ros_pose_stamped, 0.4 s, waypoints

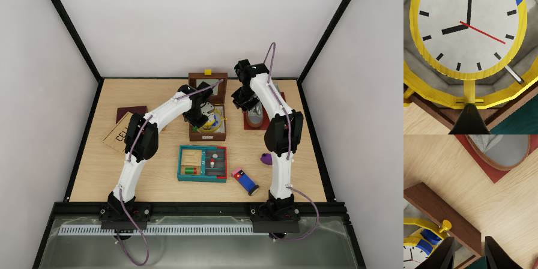R 422 -189 162, 10 1 -99, -71 -70 -8, 27. L 378 11 96, 10 -10 -99, -70 -71 0, 0. Camera -179 -1 961, 50 -1 -86, 0 -100 1
right_pose: {position: {x: 0.4219, y: -0.1889, z: 0.1621}, orientation: {x: -0.921, y: 0.385, z: -0.044, w: 0.026}}
right_gripper: {position: 0.0268}
left_pose: {position: {x: 0.3784, y: 0.0111, z: 0.0960}, orientation: {x: 0.922, y: -0.380, z: 0.067, w: 0.027}}
left_gripper: {position: 0.0000}

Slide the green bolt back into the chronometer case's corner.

right_pose: {position: {x: 0.4219, y: -0.1889, z: 0.1621}, orientation: {x: -0.921, y: 0.385, z: -0.046, w: 0.023}}
right_gripper: {position: 0.0264}
left_pose: {position: {x: 0.3657, y: 0.0231, z: 0.0994}, orientation: {x: 0.922, y: -0.379, z: 0.068, w: 0.029}}
